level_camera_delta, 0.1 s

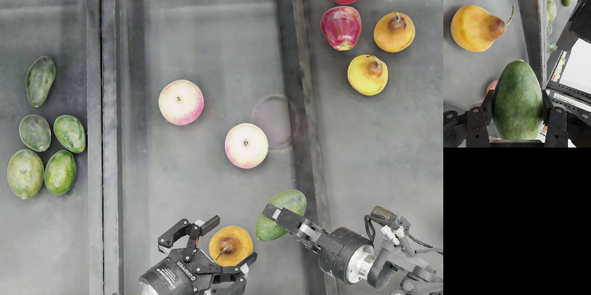R 91 1117 212, -69 51 51, -50 -85 18, 57. L 23 1084 173, 75 29 59, -66 26 70, 82. Camera 1274, 0 96 28, 100 0 0

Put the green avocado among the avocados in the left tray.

R494499499501499500460 L504505493497502500499
